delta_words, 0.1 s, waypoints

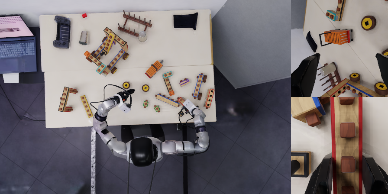R 291 1486 0, -29 91 29, 70 -1 71, 31. L -89 1267 78, 64 68 36, -54 73 -43, 71. Camera 1505, 0 100 5, 100 0 0

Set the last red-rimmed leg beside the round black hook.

R right 0 ccw 1 open 20 L right 1 down 1 tipaway 0 open 1
